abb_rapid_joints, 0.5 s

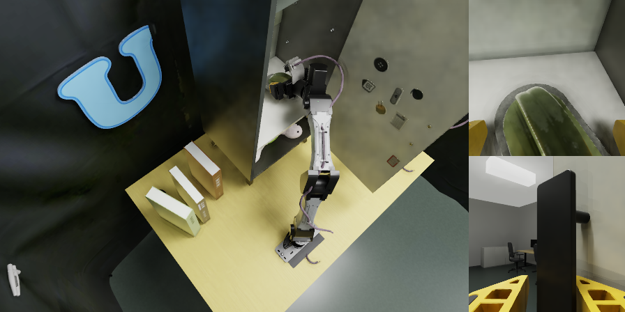R joints 66 57 54 61 -57 51, -39 -55 520, -64 61 47, 69 72 1, 29. L joints -41 108 123 -45 -30 -17, 441 38 382, 90 -12 -42, -12 -99 1, 93. Camera -37 668 1264, 35 -29 -89, -64 -77 0
T_ROB_R: MoveAbsJ [65.8,57.4,53.9,60.6,-56.5,51.3], vmax, fine, tool0;
T_ROB_R: g_MoveTo 29.2;
T_ROB_L: MoveAbsJ [-41.1,107.7,123.1,-44.8,-29.7,-16.6], vmax, fine, tool0;
T_ROB_L: g_MoveTo 93.4;

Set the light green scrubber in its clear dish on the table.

T_ROB_R: g_MoveTo 29.1;
T_ROB_L: MoveAbsJ [-40.9,107.9,122.2,-43.5,-29.2,-15.2], vmax, fine, tool0;
T_ROB_L: g_MoveTo 94.0;
